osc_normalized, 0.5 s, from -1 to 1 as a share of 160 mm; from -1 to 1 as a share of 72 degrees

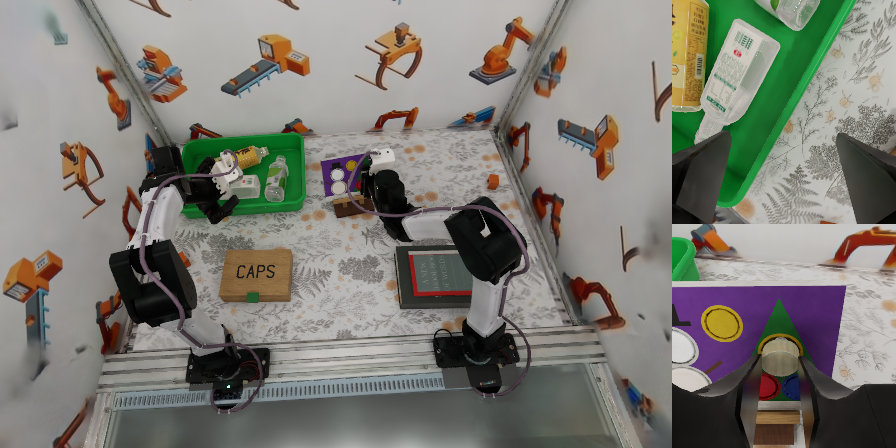R 476 -83 132, 98 15 -16, 15 -99 -1, 29. L 407 323 150, 55 -46 -70, -81 -49 -31, 87. Camera -193 27 950, 52 -1 -85, -5 -100 -2

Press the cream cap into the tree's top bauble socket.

[0.022, 0.011, 0.014, -0.030, 0.043, 0.003, 0.51, 0.000, 0.000, 0.000, 0.000, 0.000, 0.000, -0.83]
